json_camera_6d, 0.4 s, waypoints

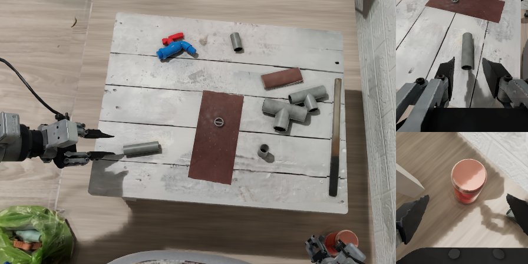R 332 280 1072, 41 -14 90, 70 69 -21, 92. L -184 27 947, 77 4 64, 18 94 -28, 35. Camera 1239, 0 -30 -95
{"right": {"position": [0.332, 0.280, 1.072], "rotation": [0.589, -0.712, -0.382, 0.696, 0.687, -0.209], "gripper": 0.092}, "left": {"position": [-0.184, 0.027, 0.947], "rotation": [0.612, -0.329, -0.719, 0.177, 0.943, -0.281], "gripper": 0.035}}

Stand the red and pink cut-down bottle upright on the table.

{"right": {"position": [0.362, 0.274, 1.130], "rotation": [0.620, -0.678, -0.396, 0.650, 0.726, -0.225], "gripper": 0.092}, "left": {"position": [-0.184, 0.028, 0.952], "rotation": [0.607, -0.316, -0.729, 0.152, 0.947, -0.284], "gripper": 0.035}}
